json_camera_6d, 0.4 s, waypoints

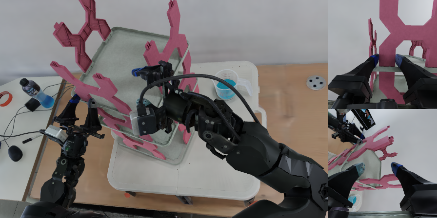R -57 -47 624, -75 -36 56, -7 -80 -60, 66. L -210 -30 773, 23 -96 -13, 89 27 -38, 41. Camera 993, -23 -46 -86
{"right": {"position": [-0.057, -0.047, 0.624], "rotation": [-0.658, 0.489, -0.573, -0.069, -0.797, -0.600], "gripper": 0.066}, "left": {"position": [-0.210, -0.030, 0.773], "rotation": [-0.398, 0.025, -0.917, 0.887, 0.266, -0.378], "gripper": 0.041}}

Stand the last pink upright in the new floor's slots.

{"right": {"position": [-0.057, -0.047, 0.623], "rotation": [-0.657, 0.491, -0.573, -0.070, -0.796, -0.601], "gripper": 0.066}, "left": {"position": [-0.209, -0.029, 0.776], "rotation": [-0.402, 0.031, -0.915, 0.887, 0.261, -0.380], "gripper": 0.068}}
